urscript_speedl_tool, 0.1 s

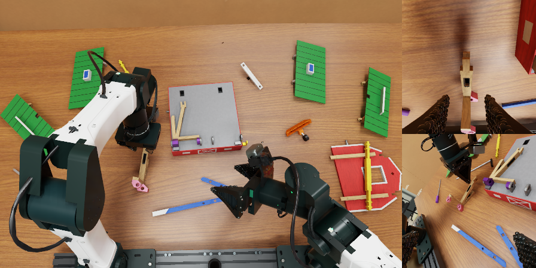R 60 620 120, -83 42 37, 56 57 60, 98. L -163 711 219, -5 97 -24, 99 1 -15, 38. Camera 789, 0 94 35, 100 0 0

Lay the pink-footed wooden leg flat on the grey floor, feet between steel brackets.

speedl(in_tool([0.000, 0.000, 0.000, 0.00, 0.00, 0.00]), a=5) # right
rq_move(1) # right
speedl(in_tool([-0.004, -0.003, 0.004, 0.00, 0.00, 0.00]), a=5) # left
rq_move(156) # left
